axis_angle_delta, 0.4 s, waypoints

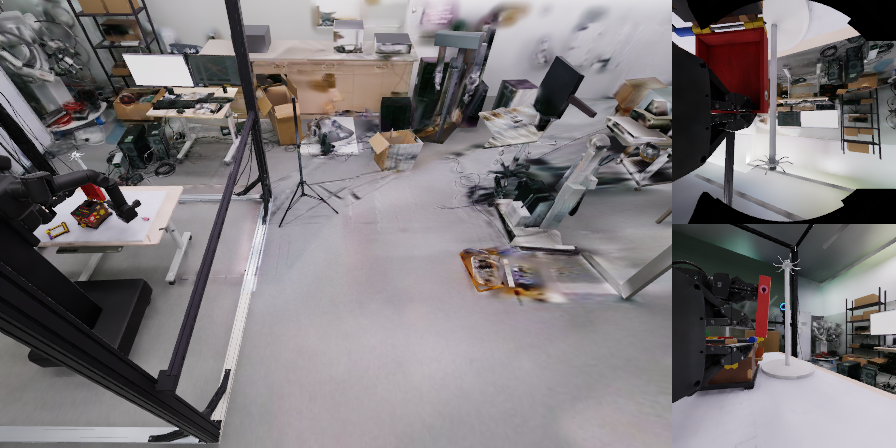R 404 -147 124, 54 84 0, 1 -1 -100, 29. L 477 -6 280, 96 -28 -7, 6 -2 100, 6. Camera -1253 -1711 1713, 67 -1 -74, -2 -100 0

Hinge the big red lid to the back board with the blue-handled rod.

right position: -0.5 -0.6 -0.1; rotation: -0.02 0.71 -0.71 0.2; gripper: 3.0
left position: 1.0 -0.3 -0.1; rotation: 0.21 0.98 0.01 3.6; gripper: 0.0
